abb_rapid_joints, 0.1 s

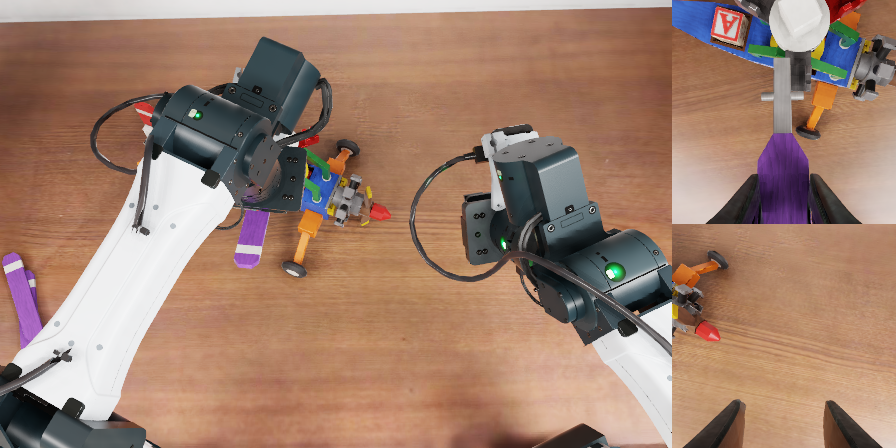R joints 22 66 65 -52 8 11, 292 -154 245, 60 10 -79, 15 -99 -1, 39. L joints -29 97 101 -80 -9 -20, 322 101 249, 29 1 -96, -13 -99 -5, 25. Camera 24 20 904, 36 0 -93, -3 -100 -1
T_ROB_R: MoveAbsJ [22.4,66.4,64.8,-51.5,8.2,11.1], vmax, fine, tool0;
T_ROB_R: g_MoveTo 39.1;
T_ROB_L: MoveAbsJ [-29.0,96.8,101.0,-79.6,-9.0,-19.7], vmax, fine, tool0;
T_ROB_L: g_MoveTo 24.7;

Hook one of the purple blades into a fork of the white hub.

T_ROB_R: g_MoveTo 39.8;
T_ROB_L: MoveAbsJ [-29.5,96.5,100.7,-78.9,-7.1,-19.6], vmax, fine, tool0;
T_ROB_L: g_MoveTo 0.0;
